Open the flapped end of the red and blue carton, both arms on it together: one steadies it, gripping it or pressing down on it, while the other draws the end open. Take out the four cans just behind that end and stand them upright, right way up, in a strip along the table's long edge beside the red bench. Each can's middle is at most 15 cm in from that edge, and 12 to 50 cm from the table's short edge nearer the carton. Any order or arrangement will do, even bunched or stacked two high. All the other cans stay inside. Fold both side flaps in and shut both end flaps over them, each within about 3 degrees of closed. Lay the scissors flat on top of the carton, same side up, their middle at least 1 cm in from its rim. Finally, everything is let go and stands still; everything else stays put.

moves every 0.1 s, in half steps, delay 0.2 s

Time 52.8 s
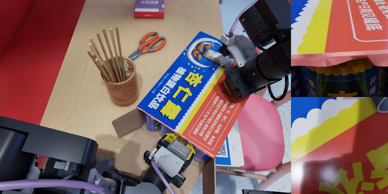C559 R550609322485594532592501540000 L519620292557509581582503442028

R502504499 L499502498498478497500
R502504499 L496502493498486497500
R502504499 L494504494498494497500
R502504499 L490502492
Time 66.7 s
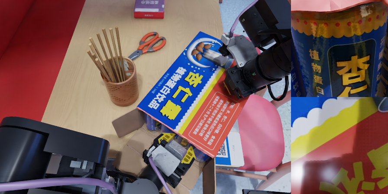C559 R550609322485594532592501540000 L519626293564512576576501436046

R500504500 L509498504
R500504500 L507498508
R500504500 L508498514
R500504500 L508498514
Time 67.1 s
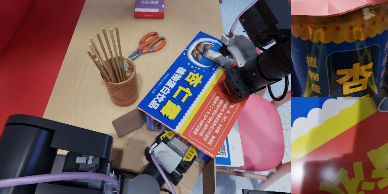C559 R550609322485594532592501540000 L520626294565512575576501435046

R500504500 L508498514
R500504500 L507498512
R502504499 L507498512
R502504499 L507498512
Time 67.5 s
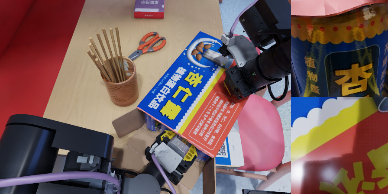C559 R550609322485594532592501540000 L520626294565512575575502434046

R500504500 L507498512
R500504500 L507498512
R500504500 L507498512
R500504500 L507498512
R500504500 L507498512
R500504500 L507498512
R500504500 L511498514499494498500
R500504500 L513498518499490498500
R500504500 L513498518499490498500
R500504500 L512498516498492497500
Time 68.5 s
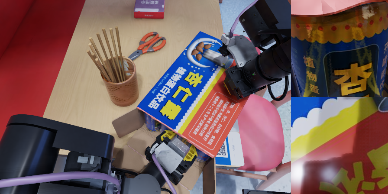C559 R550609322485594532592501540000 L520626294564512576576503435046

R500504500 L512496516498494497500
R500504500 L511496514496496498500
R500504500 L511496514496496498488
R502504499 L511496514498496497488
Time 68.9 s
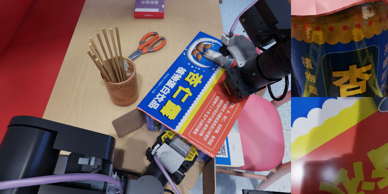C559 R550609322485594532592501540000 L520626295562512577577504437046

R500504500 L513496513498498497489
R502504499 L511496514498498497490
R500504500 L511496514496498498490
R500504500 L513496513
R500504500 L513496513
R500504500 L513496513
R500504500 L511496514
R500504500 L513496513
R500504500 L513496513
R500504500 L511496514
R500504500 L513496513
R500504500 L505496504
R500504500 L498498497
R502504499 L494498490
R500504500 L488498484
R500504500 L486498480
R500504500 L485498483
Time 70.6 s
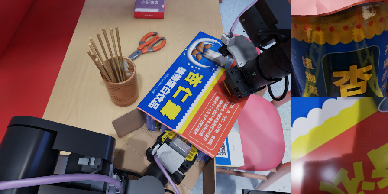C559 R550609322485594532592501540000 L520626295562512578578503437045

R500504500 L483498480
R502504499 L479498477
R500504500 L477498474
R500504500 L477500474
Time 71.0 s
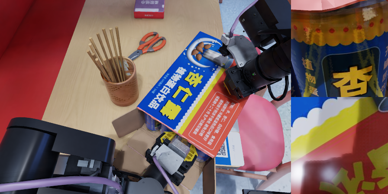C559 R550609322485594532592501540000 L520626294561512578579502438045

R500504500 L481498481
R502504499 L486498485
R500504500 L486500485500500500514
R500504500 L487498487500500500510
